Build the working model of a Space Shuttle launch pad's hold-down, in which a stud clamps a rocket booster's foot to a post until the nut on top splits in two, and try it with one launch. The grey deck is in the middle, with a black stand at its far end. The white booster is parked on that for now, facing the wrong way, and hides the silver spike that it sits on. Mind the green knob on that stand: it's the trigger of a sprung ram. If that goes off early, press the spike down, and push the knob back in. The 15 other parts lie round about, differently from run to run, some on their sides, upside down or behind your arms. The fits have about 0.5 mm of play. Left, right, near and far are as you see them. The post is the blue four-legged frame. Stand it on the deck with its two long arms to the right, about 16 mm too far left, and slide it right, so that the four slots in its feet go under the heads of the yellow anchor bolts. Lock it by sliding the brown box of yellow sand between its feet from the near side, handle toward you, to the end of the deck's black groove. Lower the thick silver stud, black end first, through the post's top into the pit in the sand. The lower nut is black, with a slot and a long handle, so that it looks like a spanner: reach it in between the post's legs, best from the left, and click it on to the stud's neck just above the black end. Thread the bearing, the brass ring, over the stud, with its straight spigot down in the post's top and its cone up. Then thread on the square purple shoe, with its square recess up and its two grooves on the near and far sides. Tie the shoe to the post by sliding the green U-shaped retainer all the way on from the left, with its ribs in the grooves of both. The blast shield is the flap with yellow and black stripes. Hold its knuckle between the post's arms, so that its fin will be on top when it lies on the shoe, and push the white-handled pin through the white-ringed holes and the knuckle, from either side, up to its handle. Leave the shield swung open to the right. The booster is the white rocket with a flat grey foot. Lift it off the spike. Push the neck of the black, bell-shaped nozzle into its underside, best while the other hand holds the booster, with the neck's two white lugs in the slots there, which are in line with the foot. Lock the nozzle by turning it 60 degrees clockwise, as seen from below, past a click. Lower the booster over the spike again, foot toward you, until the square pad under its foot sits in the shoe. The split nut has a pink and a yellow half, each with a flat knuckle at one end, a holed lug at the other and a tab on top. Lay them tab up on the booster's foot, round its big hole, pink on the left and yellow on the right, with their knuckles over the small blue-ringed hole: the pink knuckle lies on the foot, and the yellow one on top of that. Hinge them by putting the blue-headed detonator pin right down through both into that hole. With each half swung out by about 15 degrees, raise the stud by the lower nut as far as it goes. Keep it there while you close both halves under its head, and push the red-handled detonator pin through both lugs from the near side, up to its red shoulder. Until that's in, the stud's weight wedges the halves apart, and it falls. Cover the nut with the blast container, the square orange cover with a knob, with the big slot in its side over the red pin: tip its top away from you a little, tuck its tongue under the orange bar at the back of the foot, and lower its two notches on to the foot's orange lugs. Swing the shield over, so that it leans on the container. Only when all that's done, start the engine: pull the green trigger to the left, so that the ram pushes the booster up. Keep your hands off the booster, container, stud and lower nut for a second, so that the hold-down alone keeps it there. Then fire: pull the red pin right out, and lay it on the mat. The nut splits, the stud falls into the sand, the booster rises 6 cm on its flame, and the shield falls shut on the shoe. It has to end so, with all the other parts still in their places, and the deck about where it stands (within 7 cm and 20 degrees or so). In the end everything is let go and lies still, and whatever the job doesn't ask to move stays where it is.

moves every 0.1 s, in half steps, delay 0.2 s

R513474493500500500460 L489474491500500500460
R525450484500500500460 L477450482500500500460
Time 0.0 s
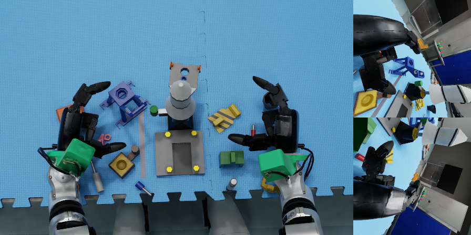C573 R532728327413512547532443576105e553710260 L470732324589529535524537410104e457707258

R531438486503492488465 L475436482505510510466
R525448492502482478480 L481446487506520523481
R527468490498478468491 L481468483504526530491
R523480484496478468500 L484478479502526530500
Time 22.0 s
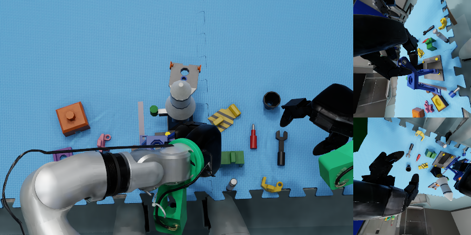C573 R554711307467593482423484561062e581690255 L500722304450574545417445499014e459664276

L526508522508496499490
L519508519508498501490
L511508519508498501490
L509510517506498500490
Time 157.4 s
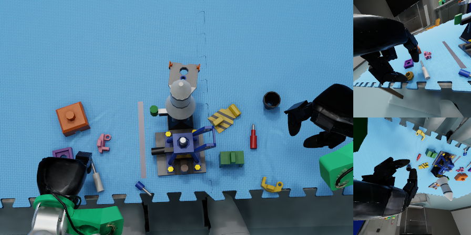C573 R554711307467593484423483561020e584682255 L450745291490599508465504407048e430690232

L476512500499498508505
L478512502501498508505
L478512502502498506505
L478510504502498506505
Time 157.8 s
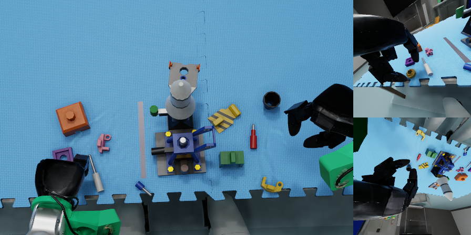C573 R554711307467593484423483561020e584682255 L448747290487599506463501407048e430690232

L480504504502498506505
L484500505502498504505
L486498503502498504505
L486496503502496504505
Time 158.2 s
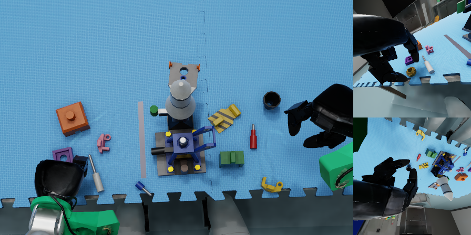C573 R554711307467593484423483561020e584682255 L447749290486599506463501407048e430690233

L486496505502496504505
L486496505502496504505
L486496505502496504505
L486496503502496504505
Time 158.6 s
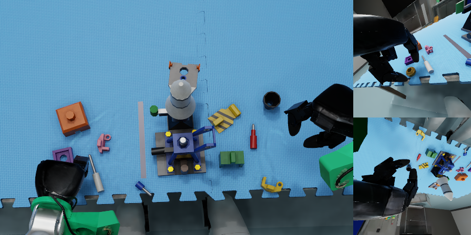C573 R554711307467593484423483561020e584682255 L448749290486599506462501407048e430690233

L484496503502496504505
L486496503502496504505
L484498503502496504505
L484498503502496504505
L484498503502496504505
L482508505502496504505
L482516505502496504505
L482518505500496504505
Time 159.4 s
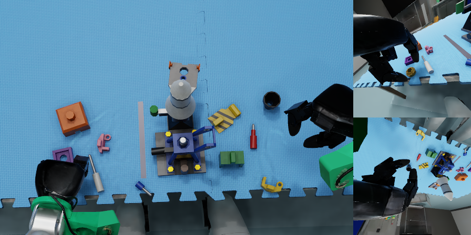C573 R554711307467593484423483561020e584682255 L447749290486599506463501407048e430690233

L488516503500498502505
L488512505502498502505
L488514503502498502505
L488514503502498502505
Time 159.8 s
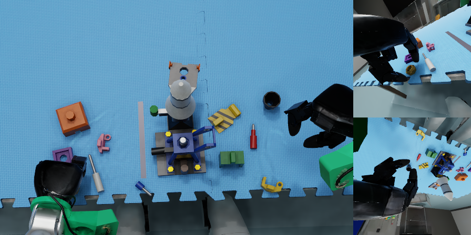C573 R554711307467593484423483561020e584682255 L446752291485599506464500407048e431692233

L488512503500498504505
L488506503500498504505
L490502503500498502505
L490500501500498502505
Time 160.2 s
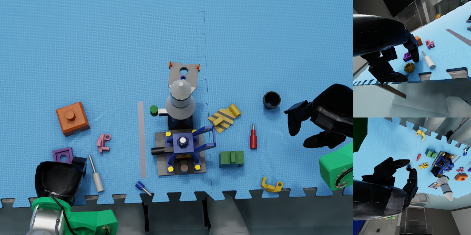C573 R554711307467593484423483561020e584682255 L446754291485599506464501407048e432694234

L492498501502498502505
L492498501502498502505
L494498504502498502505
L494498502500498502505
